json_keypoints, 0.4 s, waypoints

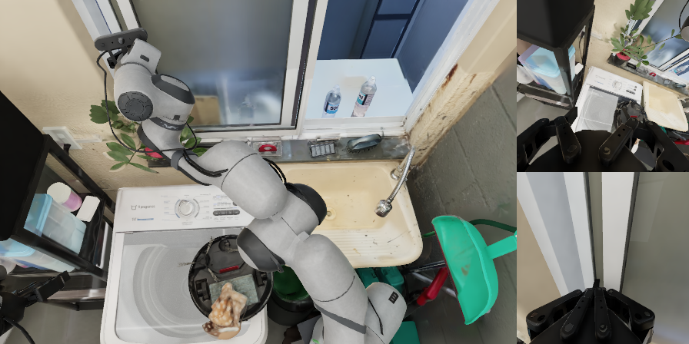R 892 -11 764, 95 -3 -33, -3 -100 -1, 0. L 361 320 614, 52 -35 -77, -13 -93 34, 88. Camera 51 -84 1406, 45 -17 -88, -35 -93 0
{"right": {"points": [778.6, -7.8, 803.3, 892.3, -1.4, 764.3, 891.6, -21.4, 764.2]}, "left": {"points": [298.4, 362.4, 706.7, 354.2, 269.3, 632.0, 368.6, 370.4, 595.5]}}

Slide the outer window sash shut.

{"right": {"points": [770.1, -56.6, 822.2, 877.7, -81.8, 774.3, 871.5, -100.8, 774.7]}, "left": {"points": [298.9, 362.8, 706.8, 354.3, 269.5, 632.1, 368.6, 370.5, 595.4]}}
